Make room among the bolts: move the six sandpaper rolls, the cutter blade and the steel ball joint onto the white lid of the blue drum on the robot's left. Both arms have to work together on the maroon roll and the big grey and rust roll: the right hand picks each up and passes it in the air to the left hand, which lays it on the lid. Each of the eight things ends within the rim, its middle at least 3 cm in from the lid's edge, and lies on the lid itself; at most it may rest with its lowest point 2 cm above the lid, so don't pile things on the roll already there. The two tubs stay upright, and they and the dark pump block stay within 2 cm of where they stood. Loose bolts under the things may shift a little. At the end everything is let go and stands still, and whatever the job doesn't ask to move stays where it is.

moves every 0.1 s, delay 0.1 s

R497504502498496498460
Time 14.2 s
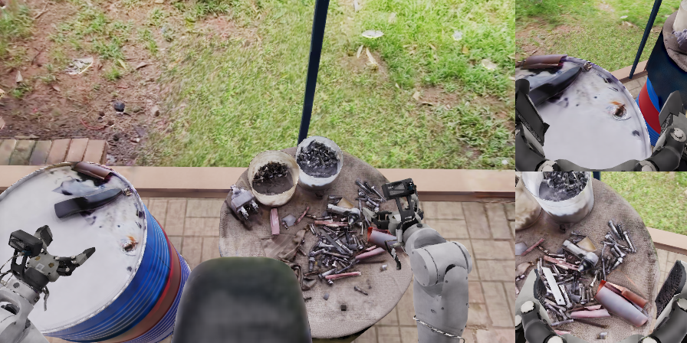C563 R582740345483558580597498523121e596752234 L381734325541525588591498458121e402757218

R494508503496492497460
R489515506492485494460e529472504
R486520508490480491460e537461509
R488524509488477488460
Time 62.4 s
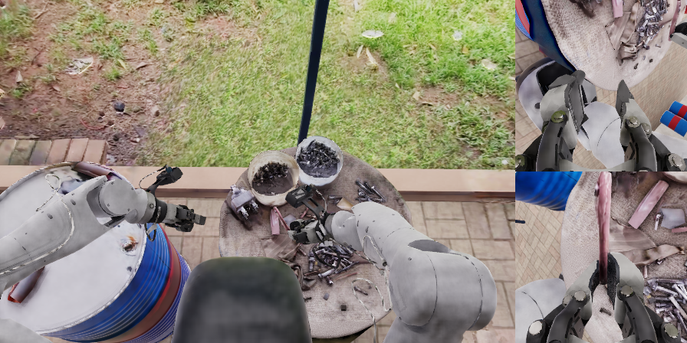C563 R517752327437574521571546553008e561640270 L460740335566575505574435487030e378660271

R456497495487521510493e504500500 L544497501491499496500e522504525
R455494495488521512493 L544504501493499496500e522508526
R458495494488519511493 L540514499495499497500
R462497494489517510493 L534522499
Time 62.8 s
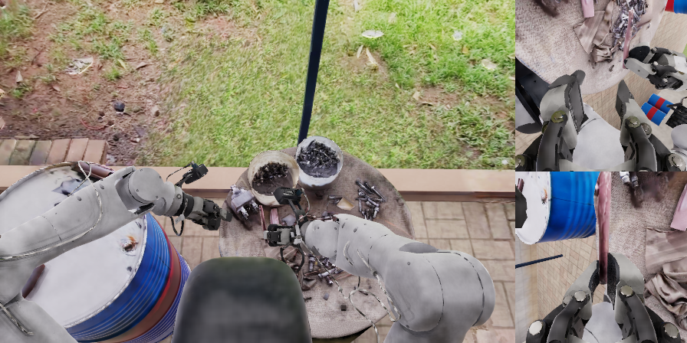C563 R500750326435570529576563518008e560639270 L478740336571570497570429497030e387661281

R471497496493512507493 L526524498
R479498496495507505493 L522521498
R489499498497503502493 L516515500
R495500498 L512512500
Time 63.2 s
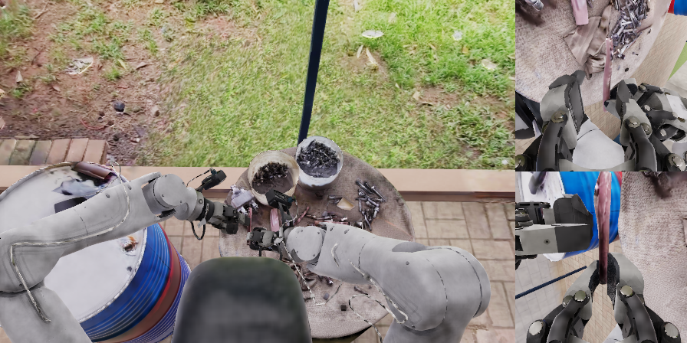C563 R490749324434568533572570499008e560640271 L488748335571570497570429498030e394664288

L508508501
L507506500
L504502501500500500470
L502500501500500500470
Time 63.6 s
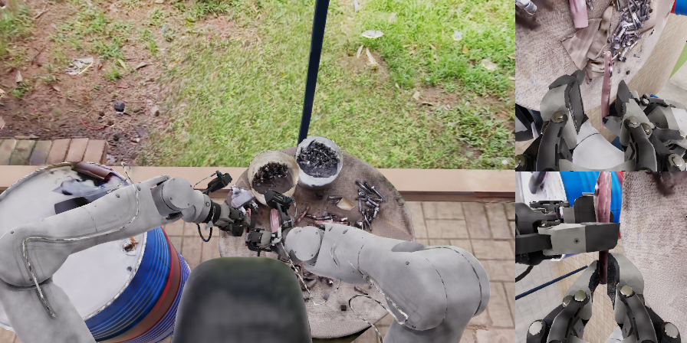C563 R490749324434568533572570499008e560640272 L491751335571570496570429498024e396666290

L501499502500500500482
L499501502500500500494
L499501502500500500494
L499501502501500500494
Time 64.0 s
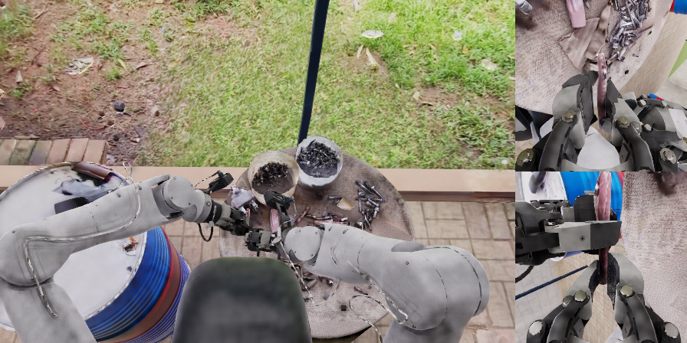C563 R489749324434568532572570499008e560640272 L491751335572570496570428498007e397666291

L499501502
L499501502
L499501502
L499501502
L499501502
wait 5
R500500500500500501521
R500500500500500501521
R504496498500500500516
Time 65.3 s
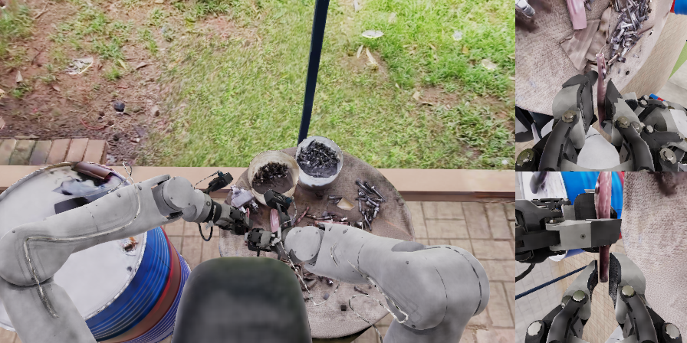C563 R489749324434567532571570499017e560640271 L491752336571570497570428498007e397666291

R509493496 L502498498
R517485493 L502498498
R523480490 L501499498
R539477490503499497500 L492497499
